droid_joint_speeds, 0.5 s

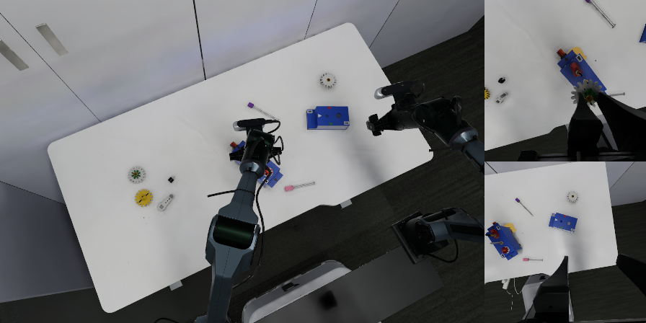R joints -8 80 -48 0 42 0, 301 -344 277, 31 -5 -95, -12 -99 2, 84. L joints -40 134 -103 5 56 -24, 383 7 155, 10 -4 -99, -30 -95 1, 28. Camera 132 192 1229, 23 -13 -96, -43 -90 2

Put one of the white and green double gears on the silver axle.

[0.00, 0.00, 0.00, 0.00, 0.00, 0.00, 0.15, -0.05, 0.08, -0.05, 0.01, -0.03, -0.11, 0.88]
